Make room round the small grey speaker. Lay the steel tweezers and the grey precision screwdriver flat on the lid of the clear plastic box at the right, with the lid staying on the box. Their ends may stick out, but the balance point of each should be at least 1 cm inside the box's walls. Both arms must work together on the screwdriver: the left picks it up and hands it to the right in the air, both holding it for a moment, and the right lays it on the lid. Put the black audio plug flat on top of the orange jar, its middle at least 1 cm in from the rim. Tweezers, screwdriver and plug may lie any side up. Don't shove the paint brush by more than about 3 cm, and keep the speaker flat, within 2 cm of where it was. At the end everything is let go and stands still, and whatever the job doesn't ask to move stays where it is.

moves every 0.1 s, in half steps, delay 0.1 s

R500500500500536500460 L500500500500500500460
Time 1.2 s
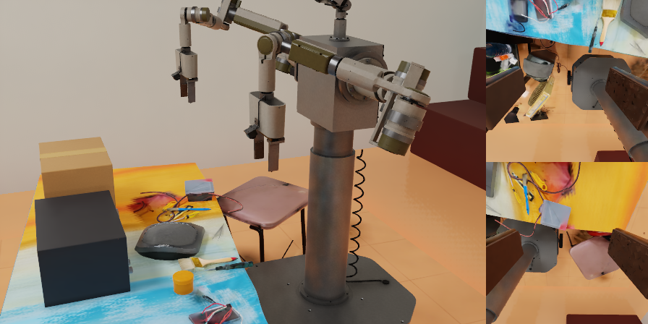C520 R449631772501600503462498593084 L516631598501600502464499593084

R505504498500570500460 L501500504500502500460
R505504498502588501460 L501500504500502500464
R503504497503600499471 L499500502500502500477
R503504497500594500489 L499500502500502500493
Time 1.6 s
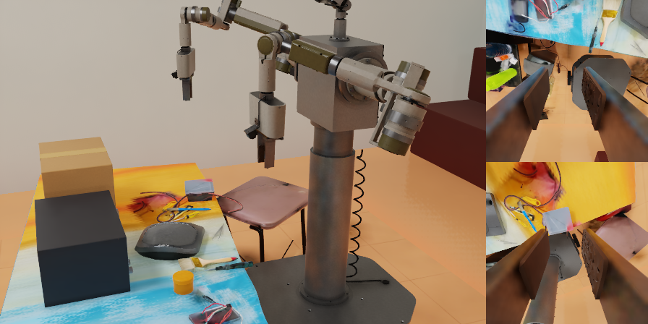C520 R449631772501600502521498598027 L516631598501600502464499593030

R504504499500588500500
R505504498501544498500
R503504497
R505504498
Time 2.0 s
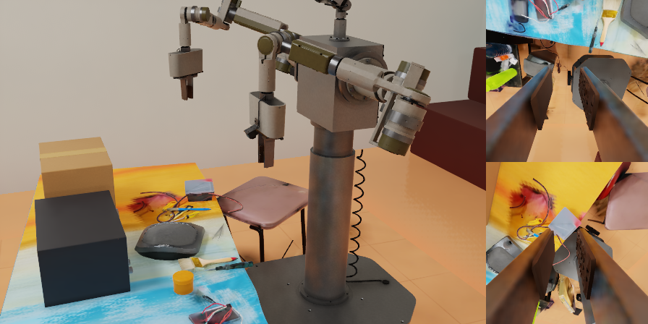C520 R449631772502600501564498577020 L516631598501600502464499593027

R505504498
R503504497
R503504497
R503504499
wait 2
R499504497502502501500
R494514487502508501500
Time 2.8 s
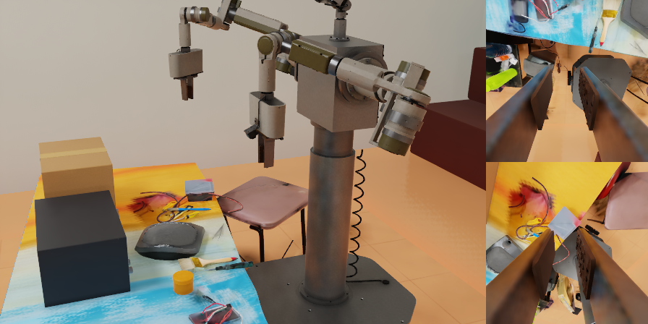C520 R449631772502600502564497577020 L516631598501600502465499593027

R486528474504514501500
R481544463506518502500
R481560453506522502500
R481574442506528502500
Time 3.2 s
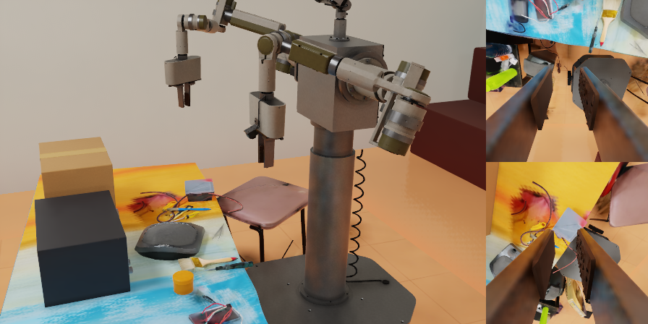C520 R445639766501600504573496568020 L516631598501600502465499594027

R486588429506532502500
R493598421505532504500
R502610413505532504500
R515620406505534504500
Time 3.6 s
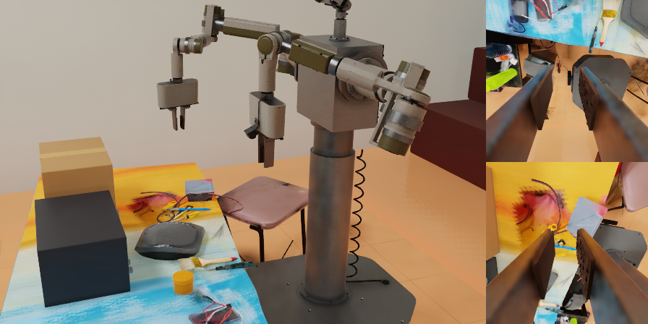C520 R442658750499600508588497547020 L516631598501600502465499594027

R530626400503534503500
R546626398499532504500
R559624398497532503500
R573620399496532501500
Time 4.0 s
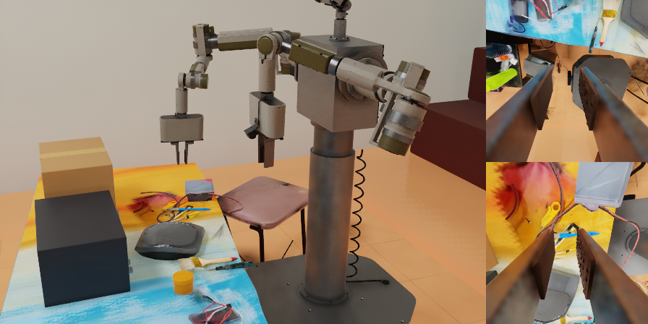C520 R447684729497600508598501520020 L516631598501600502465499594027

R583612402496532501500
R592602406494528498500
R594588413492526497500
R590574424494524498500
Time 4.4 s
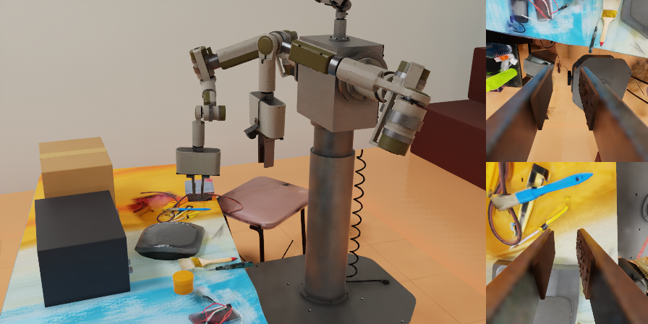C520 R464706708498600504600502495020 L516631598501600502465499594027

R581560436494520498500
R571546447494516498500
R552532462497510497500
R532518478497506497500
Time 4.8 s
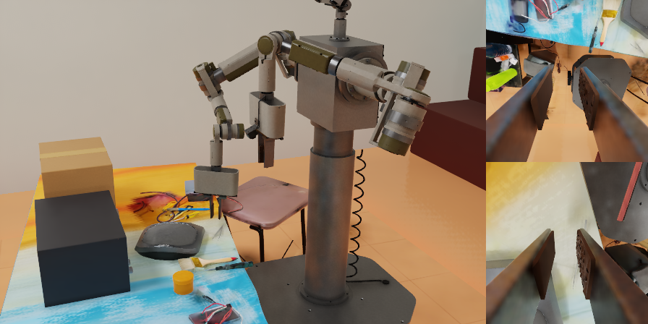C520 R479718695499600500598501480020 L516631598501600501465499594027

R511508493
R503502499
R502500501
hold
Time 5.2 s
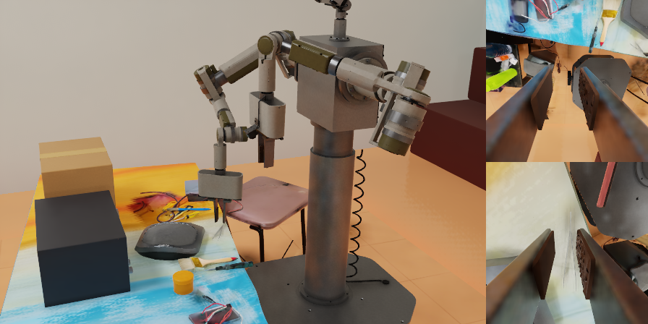C520 R482720693500600499598500479020 L516631598501600501465499594027

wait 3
R503512499
R508522496
R510518497
R504514499
R500514500
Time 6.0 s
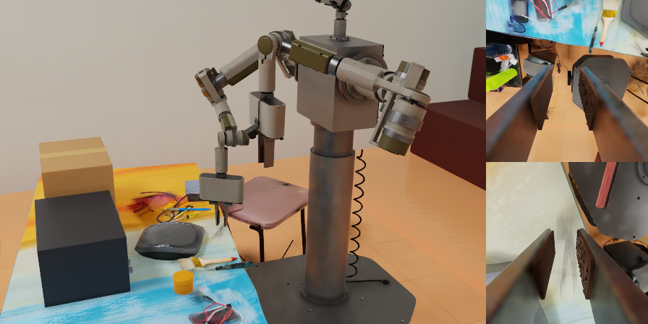C520 R482723692500600499598500478020 L516631598501600501465499594027

R502512501
R502512501
R500508500500500500480
R500502500500500500480
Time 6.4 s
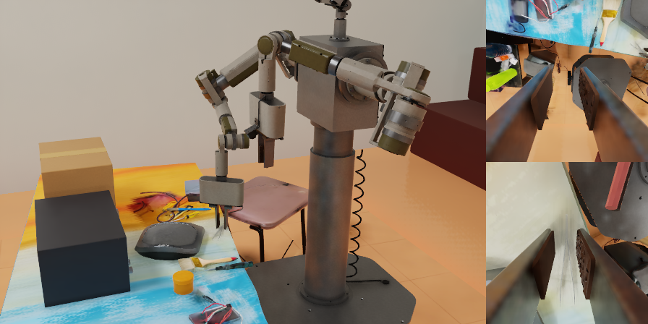C520 R483726693500600499598500478013 L516631598501600501465499594027

R500500500500500500494
R500500500500500500494
R500500500500500500494
R500474500
R500450500
R498422499
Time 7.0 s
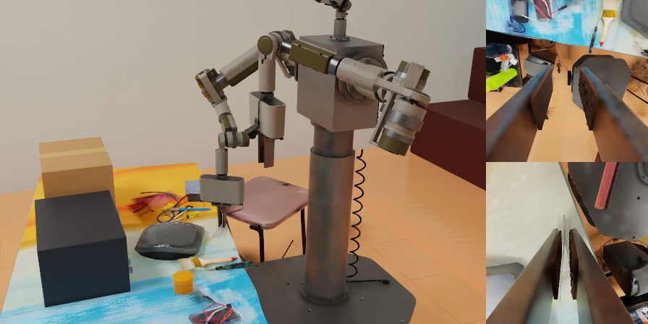C520 R483722692501600499598499478006 L516631598501600501465499594027

R496402499
R494414498
R494434498
R496466499
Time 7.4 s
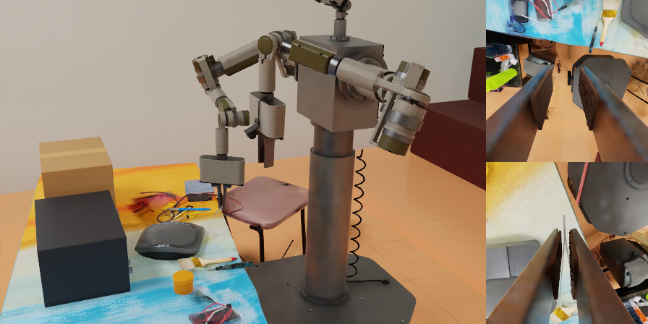C520 R483705692501600499598499478006 L516631598501600501465499594027

R496490499
hold
hold
R493502506
R478508526500496500494
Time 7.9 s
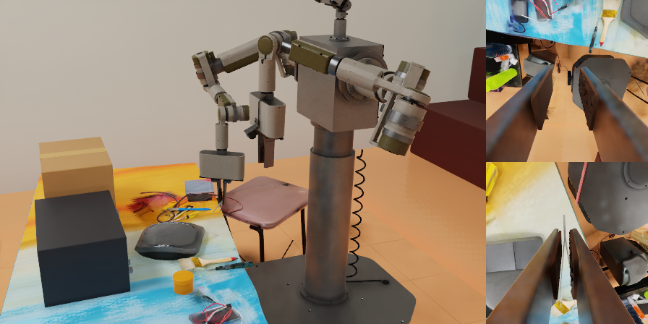C520 R483702692500600499598500478006 L516631598501600501465499594027

R455514552500490500494
R438518577501486498494
R427522601501484498494
R422522620500482500494
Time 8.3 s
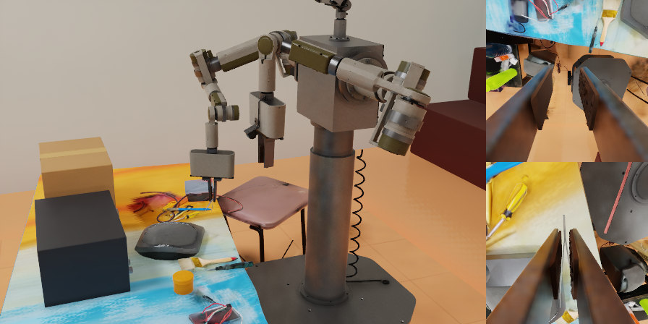C520 R473705705501600499599499488006 L516631598501600501465499594027

R427520635500480500494
R432518645502478501494
R440514646502478501494
R451508644500480500494
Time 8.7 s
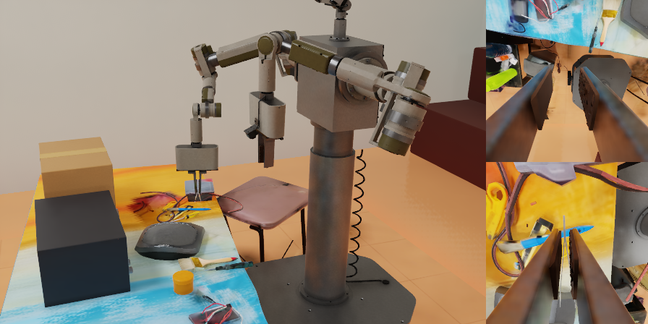C520 R458709733501600499600499506006 L516631598501600501465499594027

R463504636500482500494
R474502623501484503494
R484500603501488503494
R489498577500492500494
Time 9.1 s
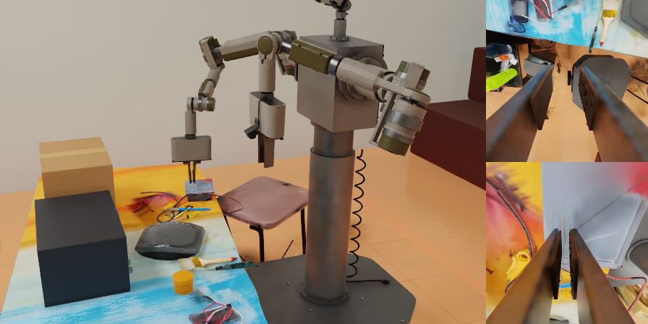C520 R452710760500600500598500521006 L516631598501600501465499594027

R495498543500494500494
R498500516
hold
hold
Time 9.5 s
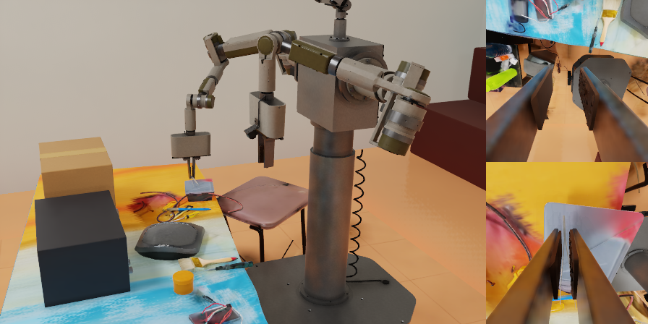C520 R450709769500600500597500525006 L516631598501600501465499594027

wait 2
R500510500
R500520500
R502520501
R504518501
R502512501
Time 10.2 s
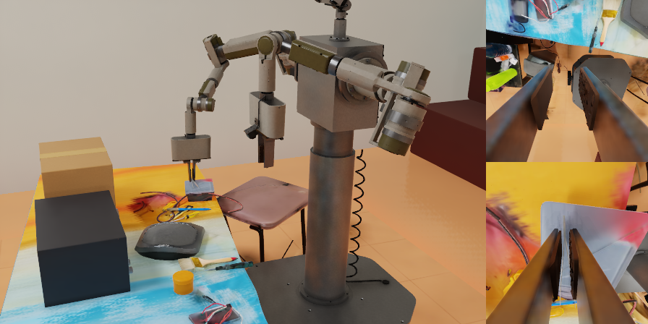C520 R451713769500600500597500525006 L516631598501600501465499594027

R502508501
R501504498500500500516
R501500498500500500516
R500500500500500500505
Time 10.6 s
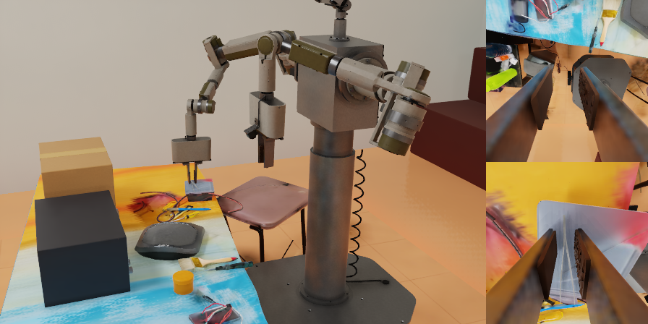C520 R451714769500600500597500525019 L516631598501600501465499594027

hold
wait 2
R500486500
R500470500
R498456499
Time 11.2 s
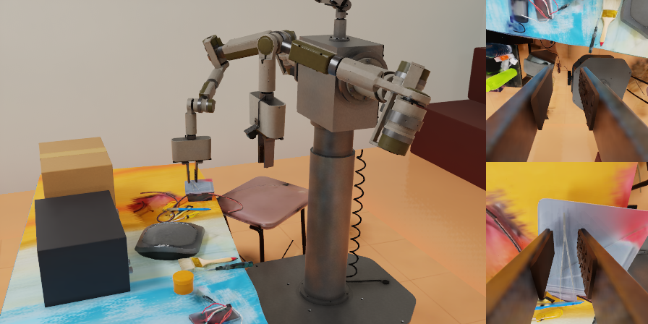C520 R451712768500600500597500525022 L516631598501600501465499594027

R498448499
R498458499
R496470501
R497484501
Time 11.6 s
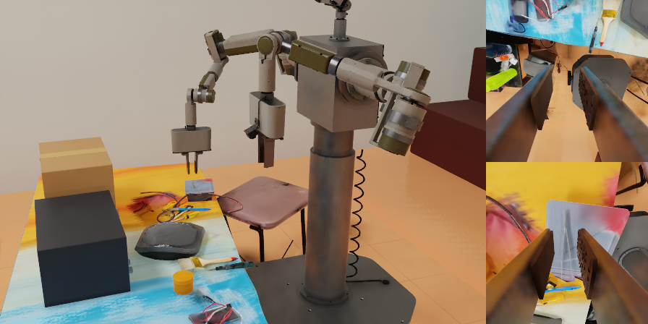C520 R451703768500600500597500525022 L516631598501600501465499594027

R498494499
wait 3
L497502501
L487510500502504501500
L474520495502512501500
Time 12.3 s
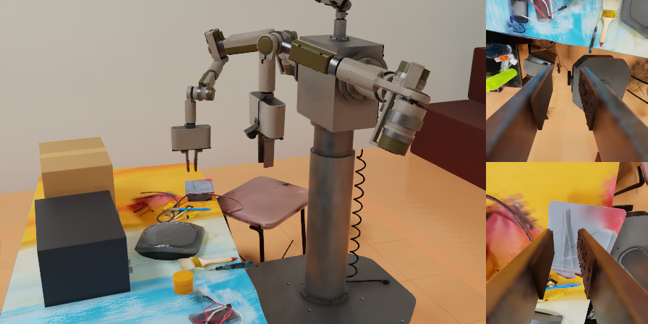C520 R451702768500600500597500525022 L515631598500600502465498594027

L462532493502518501500
L451544493504520501500
L444554490504524501500
L439566486504528501500
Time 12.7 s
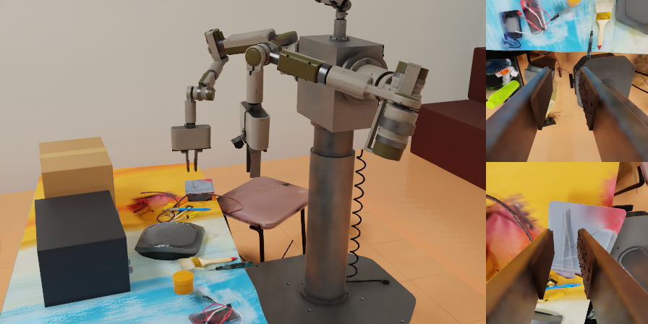C520 R451702768500600500597500525022 L506639596499600504480496598027

L437578486503532503500
L438588484501534503500
L440600482501536503500
L445608482499538502500
